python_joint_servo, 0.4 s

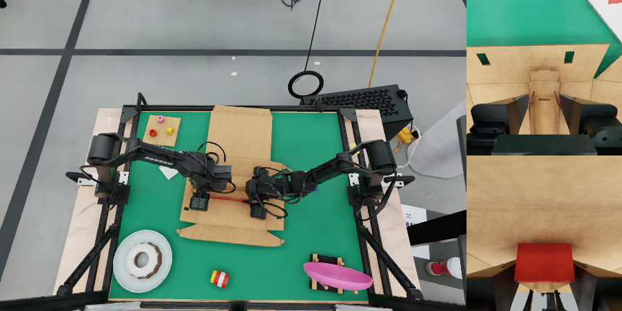R joints 3 110 45 19 6 6, -8 -27 14, 7 70 -71, -100 9 0, 45. L joints 2 110 71 -51 -1 7, 8 127 33, 1 1 -100, 99 -11 1, 43. Camera -284 9 1012, 40 1 -91, 1 -100 -1
right.servo_j([0.060, 1.923, 0.792, 0.331, 0.105, 0.112])
right.gripper.move(0.045)
left.servo_j([0.027, 1.916, 1.235, -0.888, -0.015, 0.122])
left.gripper.move(0.043)

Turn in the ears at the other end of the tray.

right.gripper.move(0.040)
left.servo_j([0.029, 1.918, 1.237, -0.890, -0.015, 0.124])
left.gripper.move(0.028)
